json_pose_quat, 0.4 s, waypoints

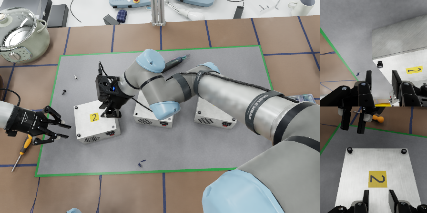R 484 213 114, -16 65 -74, 97 24 0, 32. L 404 337 129, -7 -66 -75, 99 -12 1, 32. Camera 180 -21 815, 41 3 -91, -3 -100 -4
{"right": {"position": [0.484, 0.213, 0.114], "rotation": [0.284, -0.575, -0.734, -0.223], "gripper": 0.032}, "left": {"position": [0.404, 0.337, 0.129], "rotation": [0.242, 0.700, 0.619, -0.262], "gripper": 0.032}}

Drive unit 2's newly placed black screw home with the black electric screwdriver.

{"right": {"position": [0.502, 0.195, 0.170], "rotation": [0.242, -0.705, -0.646, -0.165], "gripper": 0.063}, "left": {"position": [0.414, 0.332, 0.184], "rotation": [0.288, 0.820, 0.436, -0.233]}}
